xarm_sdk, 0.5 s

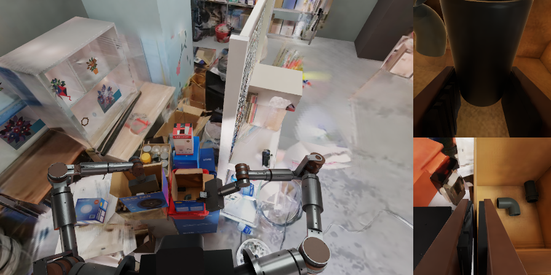R 326 -43 427, 5 71 -70, 100 -2 4, 3. L 404 254 319, -27 -7 -96, 23 -97 0, 26. Camera -72 -57 1453, 62 -4 -78, -6 -100 0
right.set_servo_cartesian([325.6, -42.8, 427.3, 176.6, -45.5, 91.0])
right.set_gripper_position(36)
left.set_servo_cartesian([403.6, 253.7, 318.7, 179.8, 16.1, 13.1])
left.set_gripper_position(308)

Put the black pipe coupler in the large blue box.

right.set_servo_cartesian([327.6, -42.5, 430.3, 175.9, -45.6, 91.5])
right.set_gripper_position(0)
left.set_servo_cartesian([403.5, 252.3, 294.3, 179.5, 16.0, 13.0])
left.set_gripper_position(489)
